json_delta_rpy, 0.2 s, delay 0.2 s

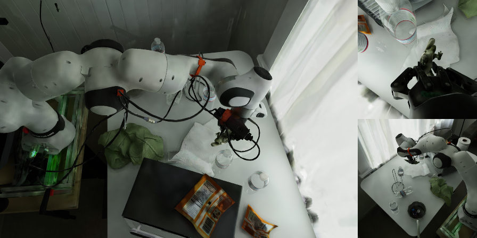R 720 -73 86, -20 -23 -95, -65 76 -4, 42. Camera 486 -444 1005, 4 45 -89, 100 -7 1

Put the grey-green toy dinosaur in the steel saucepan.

{"arm": {"position": {"x": 0.0, "y": -0.2, "z": -0.3}, "rotation": {"roll": 0.0, "pitch": 0.2, "yaw": 0.0}, "grip": 0.03}}
